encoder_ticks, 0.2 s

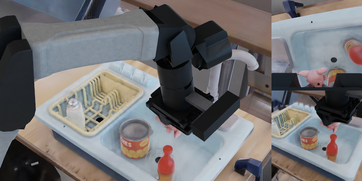R joints -26 118 111 -71 -3 73, 410 -146 118, 22 -5 -97, -96 15 -22, 17. Camera -94 -471 687, 60 48 -64, 63 -78 0
1749,3388,3316,1239,2013,2876,17

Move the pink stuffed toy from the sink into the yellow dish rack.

1748,3361,3303,1239,2019,2862,0
